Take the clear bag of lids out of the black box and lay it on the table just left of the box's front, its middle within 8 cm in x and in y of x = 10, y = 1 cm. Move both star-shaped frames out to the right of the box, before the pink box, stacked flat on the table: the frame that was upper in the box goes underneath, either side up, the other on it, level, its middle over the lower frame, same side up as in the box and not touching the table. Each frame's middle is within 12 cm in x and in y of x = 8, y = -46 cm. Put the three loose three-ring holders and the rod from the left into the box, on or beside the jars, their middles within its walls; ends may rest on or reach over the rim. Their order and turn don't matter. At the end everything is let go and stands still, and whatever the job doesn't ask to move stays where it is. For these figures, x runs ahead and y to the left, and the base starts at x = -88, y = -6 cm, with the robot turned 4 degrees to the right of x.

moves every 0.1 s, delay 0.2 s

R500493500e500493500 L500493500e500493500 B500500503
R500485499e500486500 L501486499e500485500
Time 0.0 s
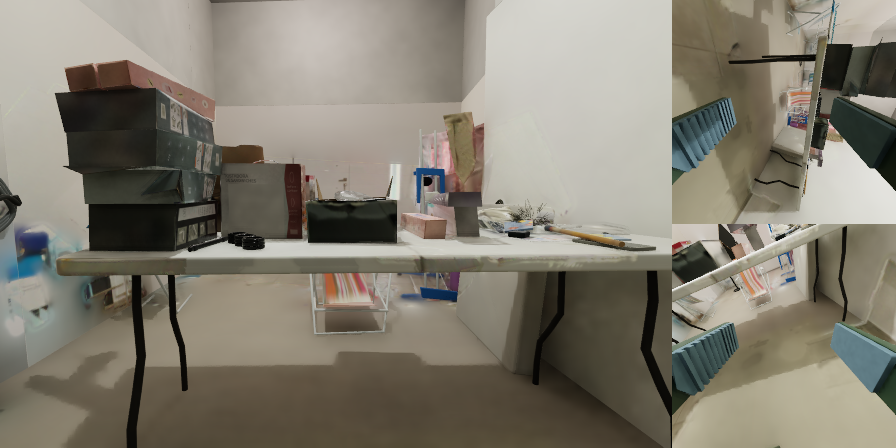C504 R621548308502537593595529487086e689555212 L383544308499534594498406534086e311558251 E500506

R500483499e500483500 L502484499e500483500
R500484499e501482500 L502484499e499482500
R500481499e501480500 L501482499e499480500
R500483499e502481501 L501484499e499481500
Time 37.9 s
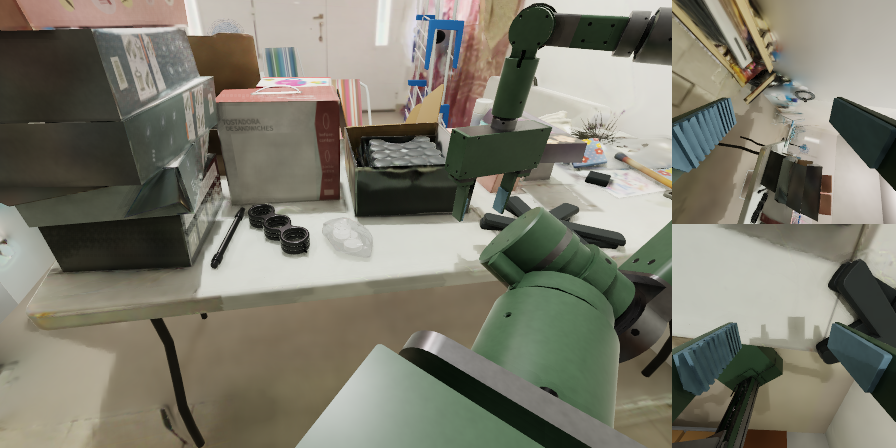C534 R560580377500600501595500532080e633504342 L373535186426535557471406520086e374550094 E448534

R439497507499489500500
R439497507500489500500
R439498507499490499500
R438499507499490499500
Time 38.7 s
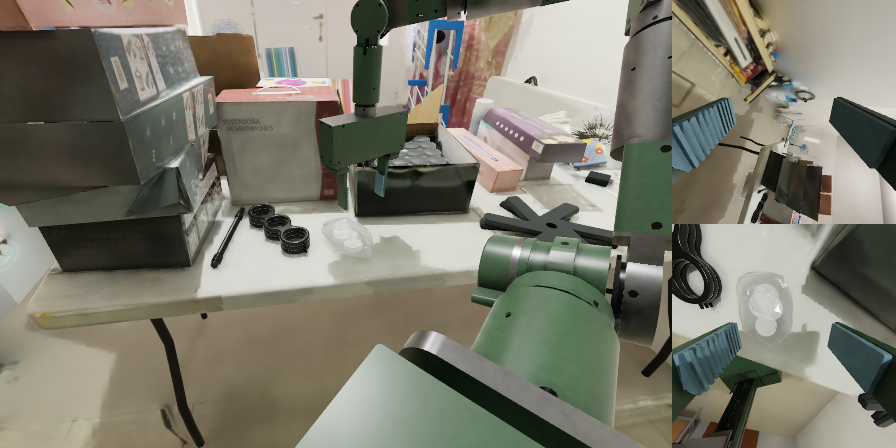C534 R506577385500600500581500558080e584484368 L373535186426535557471406520086e374550094 E448534

R438505506500493500500e439504515
R442507506500495500500e443508513
R446509505500495499500
R467514503
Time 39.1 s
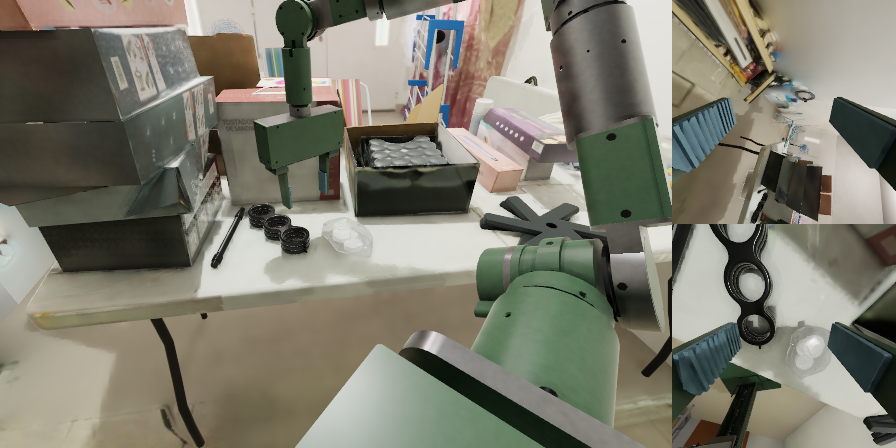C534 R480578388499600500575501566080e560484373 L373535186426535557471406520086e375550094 E448534

R487521501
R497513500
R500503500
hold
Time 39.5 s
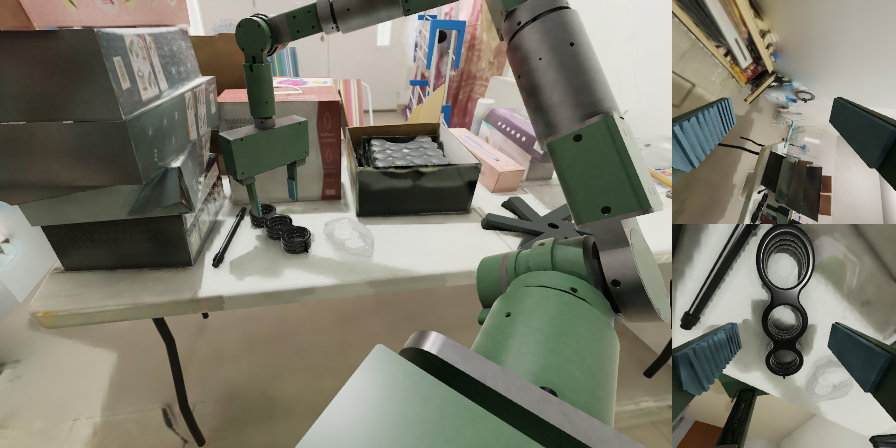C534 R471584388500600500573500569080e548486375 L373535186426535557471406520086e374550094 E448534

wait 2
R500513500
R499525500499502501500
R500529500
R501529500
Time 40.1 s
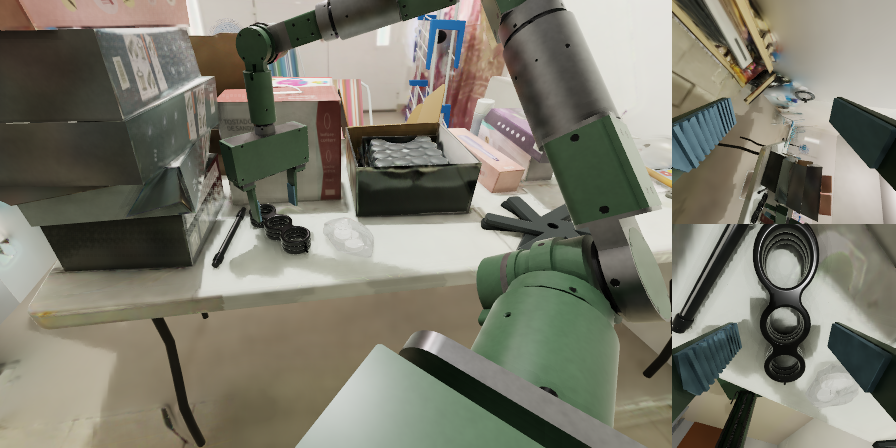C534 R470589388499600499574501568080e546488377 L373535186426535557471406520086e374550094 E448534

R500520500
R500511500
R500505500500500499460
R500502500500500499460
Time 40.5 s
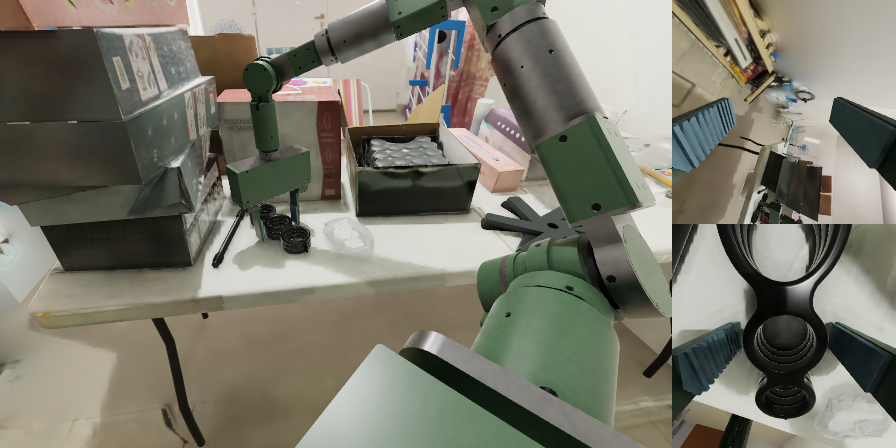C534 R470598388499600499574501567080e544490379 L373535186426535557471406520086e374550094 E448534

R500500500500500500460
R500500500500500500460
R500500500500500500460
R500499500500500500460
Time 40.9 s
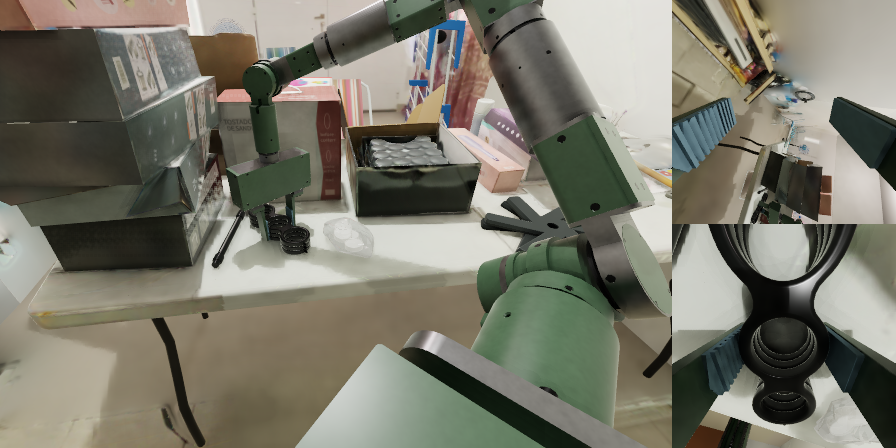C534 R470599388500600499574501568058e544491379 L373535186426535557471406520086e374550094 E448534

R500492500
R500484500
R500474500
R500468500
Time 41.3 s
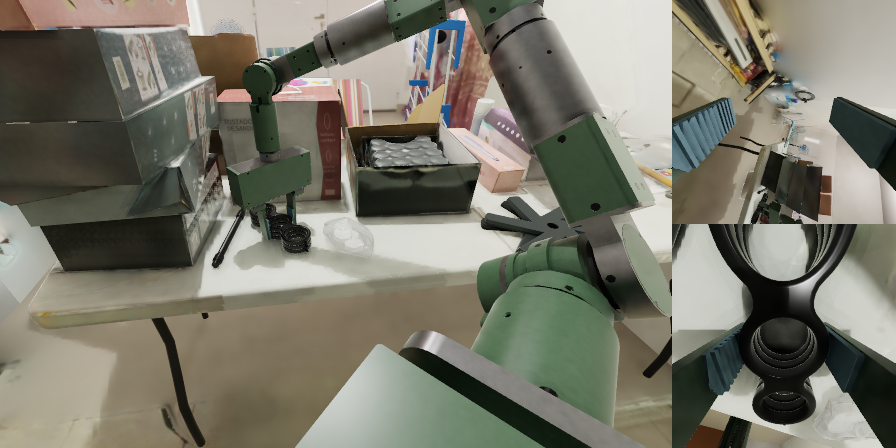C534 R471597389500600499574500567058e545490379 L373535186426535557471406520086e374550094 E448534

R500473500
R500480500
R500490500
R499498500
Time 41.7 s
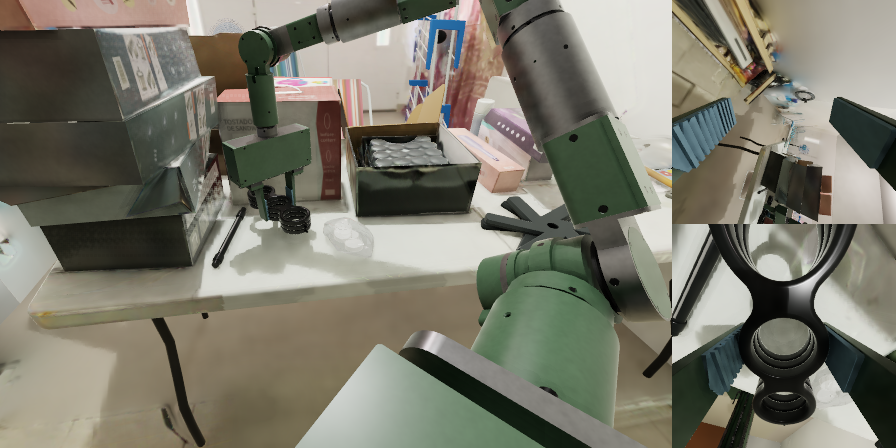C534 R471585389501600499574500567058e547487376 L373535186426535557471406520086e374550094 E448534

hold
hold
R511493498501501500490
R521487496501502500490
R535479496500506500490
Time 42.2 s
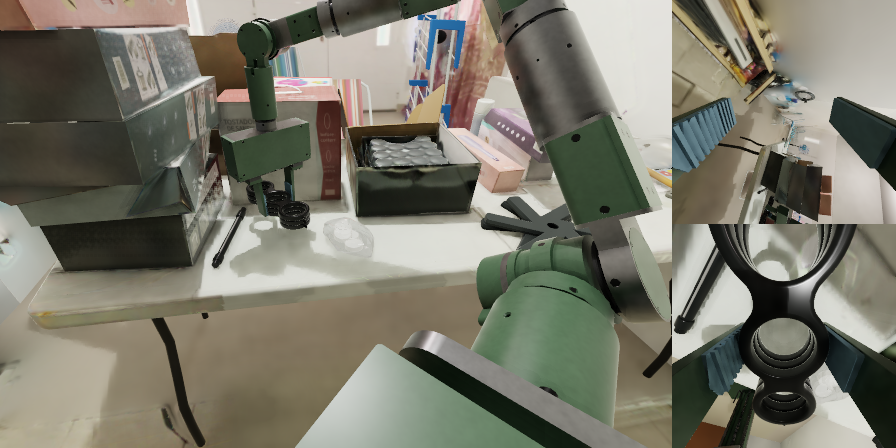C534 R472584389500600500574500567058e549486375 L373535186426535557471406520086e374550094 E448534

R545473495500509500490
R549470496501511500490
R551469497501512500490
R551470504501514500490
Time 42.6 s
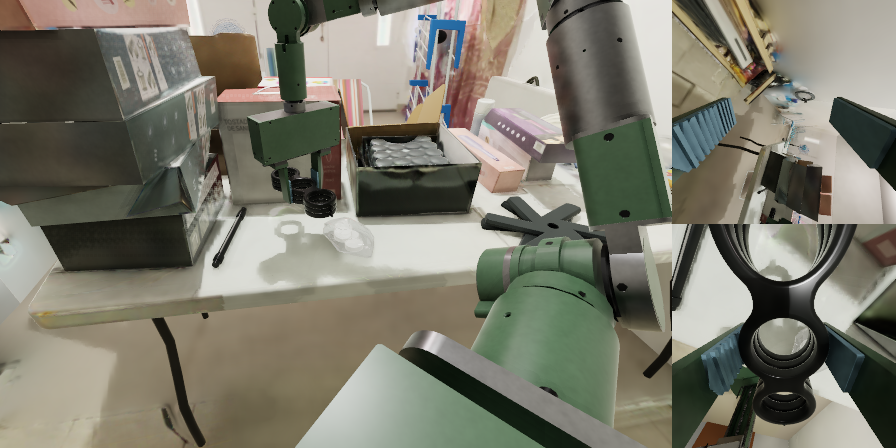C534 R490573386501600501582499557058e567482370 L373535186426535557471406520086e374550094 E448534

R551471511502515500490
R547476522502516500490
R544481532501516500490
R538487542501516500490e523511503
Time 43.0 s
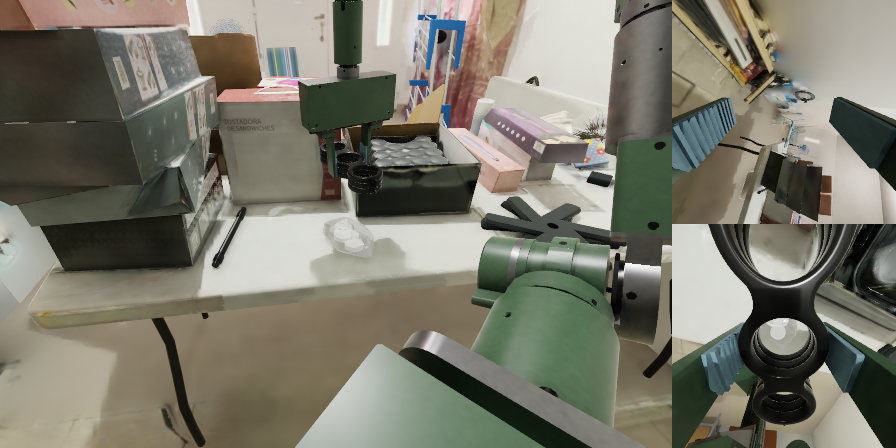C534 R512561390502600502593497538058e586481364 L373535186426535557471406520086e374550094 E448534

R532492548501516500490
R528497551501515499490
R525500553501515499490
R522506554501513499490
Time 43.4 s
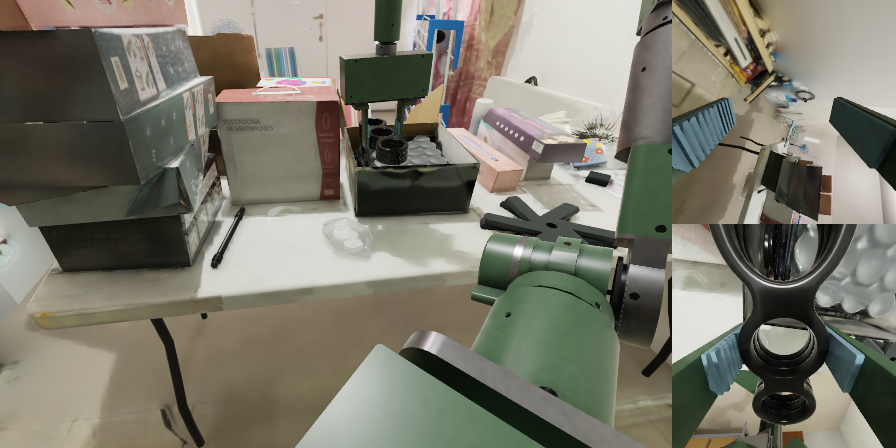C534 R526557410502600503599497514058e593485366 L373535186426535557471406520086e374550094 E448534

R520511554501512500490
R516523543500509500490
R511532533500507499490
R505530517500504499490
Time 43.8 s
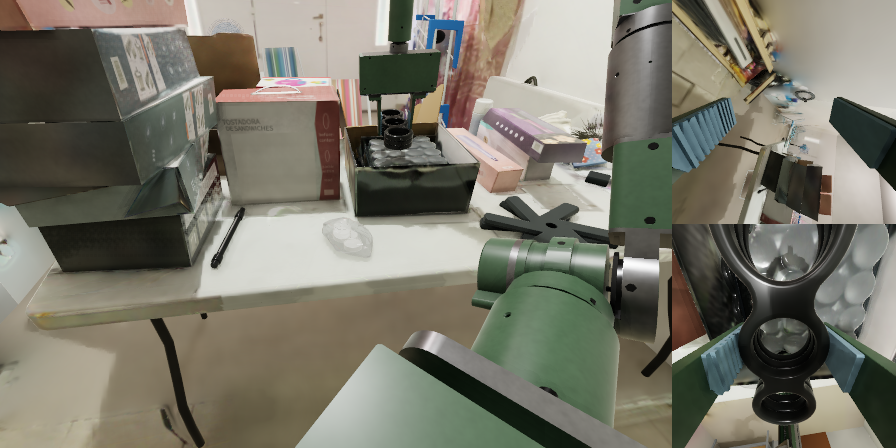C534 R534560430504600504600496498058e591489371 L373535186426535557471406520086e374550094 E448534

R502526504
R500516500
R500510500
R500505500500500500522e504505503
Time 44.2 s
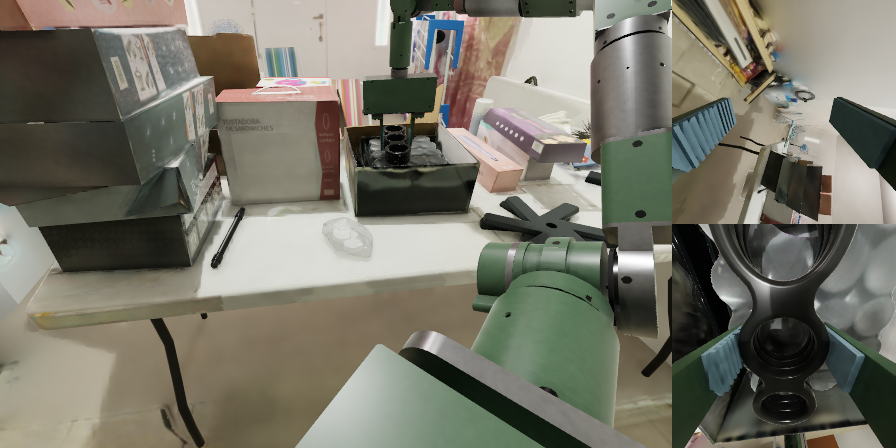C534 R537572437505600504600495493058e590493376 L373535186426535557471406520086e374550094 E448534

R500501500500500500522e503504502
R500500500500500500516
hold
hold
